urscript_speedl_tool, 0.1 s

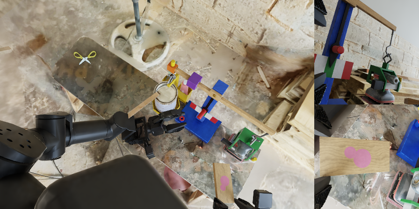R 265 890 -56, -23 87 44, 96 27 -4, 72. L 127 816 253, 97 -16 20, 19 97 -18, 82. Camera 995, 0 93 36, 100 0 0

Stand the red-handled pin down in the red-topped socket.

speedl(in_tool([-0.038, 0.028, 0.017, -0.03, 0.00, 0.05]), a=5) # right
rq_move(159) # right
speedl(in_tool([0.000, 0.000, 0.000, 0.00, 0.00, 0.00]), a=5) # left
rq_move(0) # left
